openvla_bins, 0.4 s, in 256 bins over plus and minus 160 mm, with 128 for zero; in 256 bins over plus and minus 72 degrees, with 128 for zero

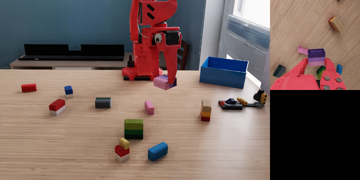R 52 -27 478, 2 97 24, 60 17 -78, 31. Camera 245, 0 -92 -40

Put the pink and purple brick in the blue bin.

185 110 167 134 113 119 57
